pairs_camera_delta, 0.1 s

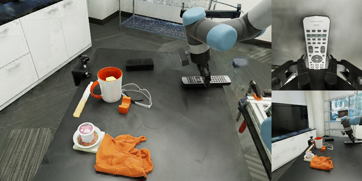R 288 -48 912, 33 71 62, -5 -65 76, 46. Camera 577, 1 -76 -65

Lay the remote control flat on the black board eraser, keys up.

position x=+0 y=-5 z=-3 rotation rx=+0.0 ry=-0.2 rz=-0.1 grip=-10
